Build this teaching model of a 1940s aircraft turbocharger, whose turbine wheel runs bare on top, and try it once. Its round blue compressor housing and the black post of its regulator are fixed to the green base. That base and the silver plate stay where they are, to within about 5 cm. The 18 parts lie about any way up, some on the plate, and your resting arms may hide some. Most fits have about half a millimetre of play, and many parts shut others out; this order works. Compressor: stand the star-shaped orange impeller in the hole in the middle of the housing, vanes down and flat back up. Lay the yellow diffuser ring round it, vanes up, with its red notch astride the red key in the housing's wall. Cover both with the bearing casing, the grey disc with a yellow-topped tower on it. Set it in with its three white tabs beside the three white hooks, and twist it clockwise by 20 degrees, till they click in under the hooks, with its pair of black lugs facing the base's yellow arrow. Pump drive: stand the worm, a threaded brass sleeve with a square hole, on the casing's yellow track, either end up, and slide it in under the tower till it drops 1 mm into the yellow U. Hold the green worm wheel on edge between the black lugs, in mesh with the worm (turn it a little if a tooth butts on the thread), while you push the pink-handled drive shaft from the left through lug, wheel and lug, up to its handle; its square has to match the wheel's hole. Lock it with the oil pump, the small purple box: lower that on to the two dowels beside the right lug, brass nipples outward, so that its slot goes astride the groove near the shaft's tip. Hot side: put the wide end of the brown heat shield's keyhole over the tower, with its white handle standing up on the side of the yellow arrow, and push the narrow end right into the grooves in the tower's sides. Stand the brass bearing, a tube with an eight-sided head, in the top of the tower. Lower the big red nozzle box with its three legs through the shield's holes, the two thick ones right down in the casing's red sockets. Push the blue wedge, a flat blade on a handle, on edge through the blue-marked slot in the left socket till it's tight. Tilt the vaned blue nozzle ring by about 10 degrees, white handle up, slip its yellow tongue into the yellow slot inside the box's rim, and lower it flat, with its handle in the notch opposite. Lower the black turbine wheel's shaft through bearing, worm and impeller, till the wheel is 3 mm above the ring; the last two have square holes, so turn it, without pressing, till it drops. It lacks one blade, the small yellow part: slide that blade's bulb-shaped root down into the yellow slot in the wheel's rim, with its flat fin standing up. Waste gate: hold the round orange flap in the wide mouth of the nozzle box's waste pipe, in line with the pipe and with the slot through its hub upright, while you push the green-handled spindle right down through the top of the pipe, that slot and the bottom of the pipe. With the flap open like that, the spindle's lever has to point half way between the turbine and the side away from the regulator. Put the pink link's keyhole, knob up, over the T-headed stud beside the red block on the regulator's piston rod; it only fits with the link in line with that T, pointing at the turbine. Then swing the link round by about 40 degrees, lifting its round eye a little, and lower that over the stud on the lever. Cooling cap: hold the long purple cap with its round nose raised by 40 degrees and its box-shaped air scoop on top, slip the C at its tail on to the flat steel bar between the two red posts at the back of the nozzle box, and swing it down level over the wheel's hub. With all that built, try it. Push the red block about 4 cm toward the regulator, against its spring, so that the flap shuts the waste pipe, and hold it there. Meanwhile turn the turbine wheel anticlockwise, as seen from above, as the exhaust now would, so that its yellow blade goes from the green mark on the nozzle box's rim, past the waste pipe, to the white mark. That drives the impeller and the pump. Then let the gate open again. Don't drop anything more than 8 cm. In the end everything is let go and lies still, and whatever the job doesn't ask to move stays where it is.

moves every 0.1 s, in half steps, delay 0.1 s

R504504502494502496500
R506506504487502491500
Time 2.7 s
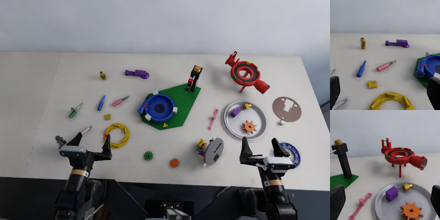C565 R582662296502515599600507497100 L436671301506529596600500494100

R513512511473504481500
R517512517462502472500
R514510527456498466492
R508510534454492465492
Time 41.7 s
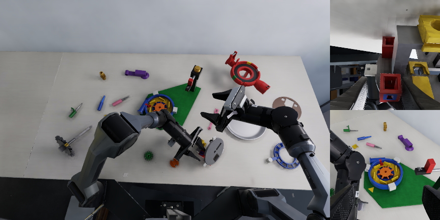C565 R537647321427548548555500584079 L539700289571547447563491577037

L509496510
L509496510
L509496510
L506498508
L504498504
hold
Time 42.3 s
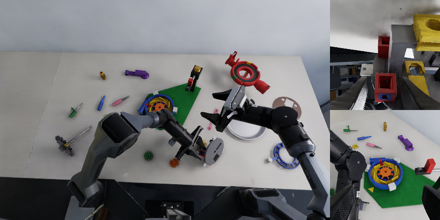C565 R537647321427548548555500584079 L540700290572547448562490578037

hold
hold
L500500500500500500472
L500498500500500500472
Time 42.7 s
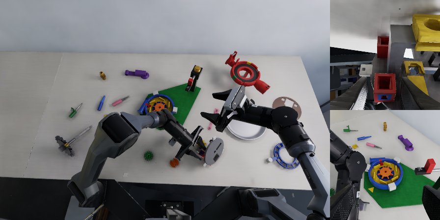C565 R537647321427548548555500584079 L540700290572547448562490578025

L500500500500500500486
L500500500500500500489
L500500500500500500489
L500500500500500500489
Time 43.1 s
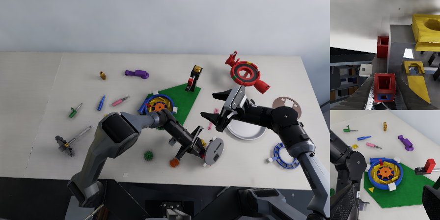C565 R537647321427548548555500584079 L540700290572547448562490578022

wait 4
L500492500
L498484498498500502490
L498470498
L496456498498500502490
L498452500
L500454502504502496490
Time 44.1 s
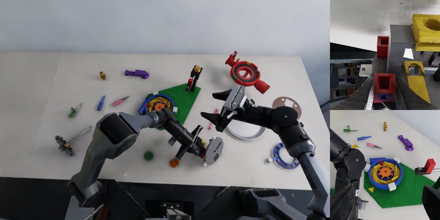C565 R537647321427548548555500584079 L540696290571548449561493579022

L500466502504502496490
L498474500502502496490
L498480500
L498482498
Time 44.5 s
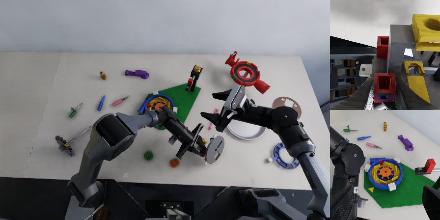C565 R537647321427548548555500584079 L540694290572548449561492579022

L498482498
L498482498
L498484498
L500490498
L500494498
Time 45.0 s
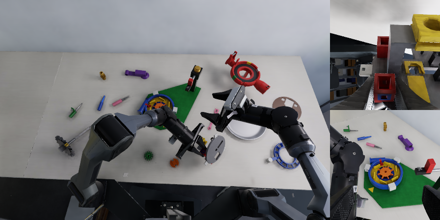C565 R537647321427548548555500584079 L540692290572547449562491578022

hold
hold
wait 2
L489494519510498499490
L478488535520496501490
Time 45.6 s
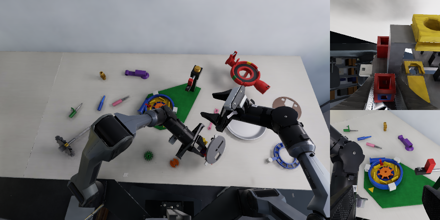C565 R537647321427548548555500584079 L540692290572547449562490578022

L454468571538486502490
L432454600552478505490
L410438615560474505490
L399430620564472506490
